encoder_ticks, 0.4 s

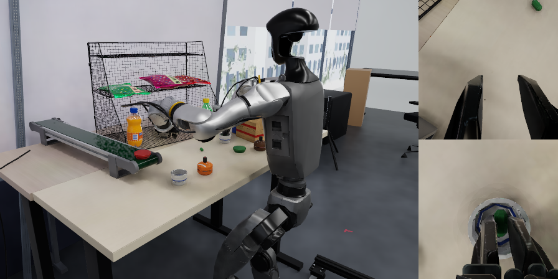R joints -72 -55 66 16 59 57 28, 348 -150 38, 25 26 -93, 70 -72 -1, 10. L joints -44 63 -26 11 -30 35 -62, 345 170 103, 35 -62 -70, -87 -49 -1, 28. Camera -401 902 443, 59 -75 -32, -78 -62 1
1229,1420,2803,2231,2718,2698,2361,10,1542,2767,1758,2175,1702,2452,1337,28

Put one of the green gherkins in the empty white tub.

1233,1422,2808,2233,2712,2695,2361,0,1542,2767,1758,2175,1702,2452,1337,29
